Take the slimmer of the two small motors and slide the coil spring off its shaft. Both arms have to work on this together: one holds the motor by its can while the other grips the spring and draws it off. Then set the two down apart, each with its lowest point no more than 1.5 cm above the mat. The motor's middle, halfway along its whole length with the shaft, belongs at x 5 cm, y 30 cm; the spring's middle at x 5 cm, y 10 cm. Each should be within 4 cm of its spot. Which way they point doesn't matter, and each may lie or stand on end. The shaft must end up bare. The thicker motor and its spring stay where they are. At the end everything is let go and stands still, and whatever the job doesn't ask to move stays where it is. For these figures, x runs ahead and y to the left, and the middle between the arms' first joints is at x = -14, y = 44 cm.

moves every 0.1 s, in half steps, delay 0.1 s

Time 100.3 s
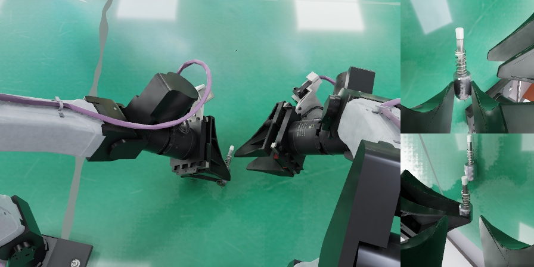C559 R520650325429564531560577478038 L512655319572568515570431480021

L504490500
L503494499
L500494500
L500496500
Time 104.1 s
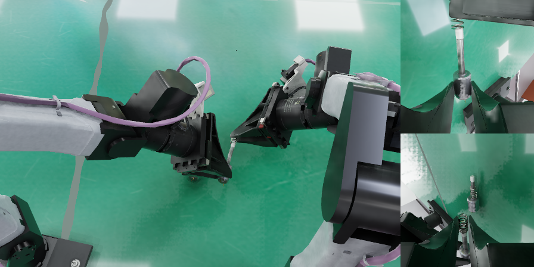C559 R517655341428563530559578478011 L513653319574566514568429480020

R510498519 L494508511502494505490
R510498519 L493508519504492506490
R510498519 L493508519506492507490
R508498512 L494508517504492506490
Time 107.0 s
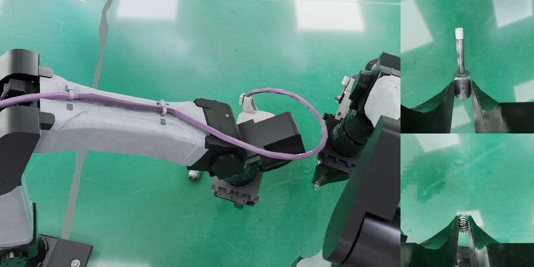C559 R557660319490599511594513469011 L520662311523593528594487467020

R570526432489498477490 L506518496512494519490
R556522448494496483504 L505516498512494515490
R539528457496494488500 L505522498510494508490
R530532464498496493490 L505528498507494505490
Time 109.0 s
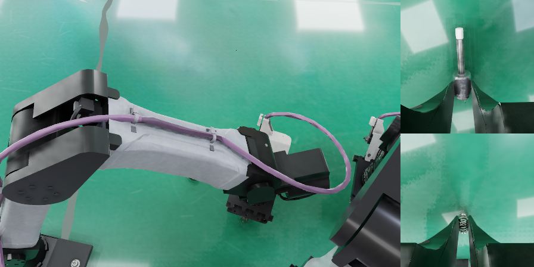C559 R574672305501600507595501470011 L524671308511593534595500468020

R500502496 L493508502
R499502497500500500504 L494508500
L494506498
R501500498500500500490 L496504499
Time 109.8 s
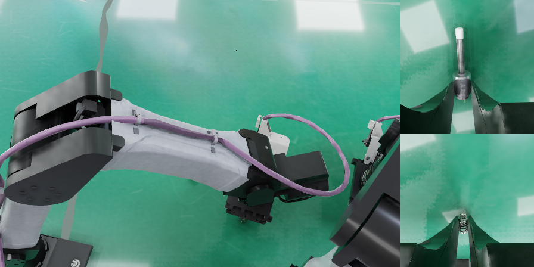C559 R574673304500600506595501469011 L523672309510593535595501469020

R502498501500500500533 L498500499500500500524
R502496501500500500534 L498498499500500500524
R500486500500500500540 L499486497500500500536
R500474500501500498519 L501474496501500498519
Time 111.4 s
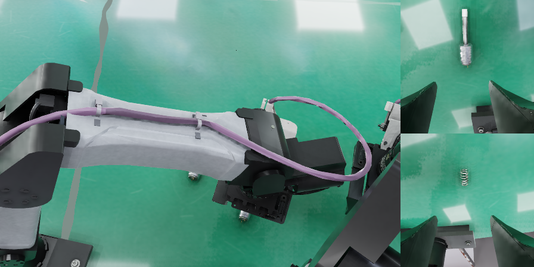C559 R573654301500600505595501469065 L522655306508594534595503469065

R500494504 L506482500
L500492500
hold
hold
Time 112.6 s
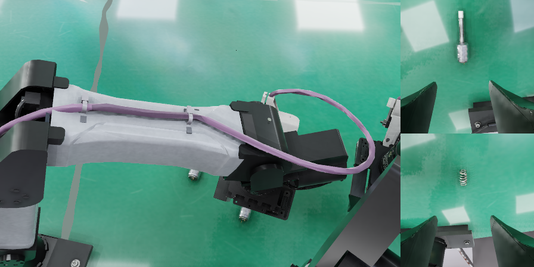C559 R574653302501600506595501469065 L523652306511593535595500469065

hold
hold
hold
hold
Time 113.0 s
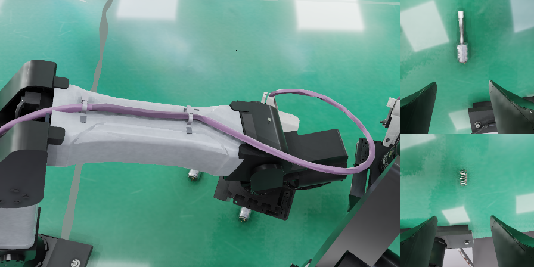C559 R574653302501600506595501469065 L523652306511593535595500469065

done
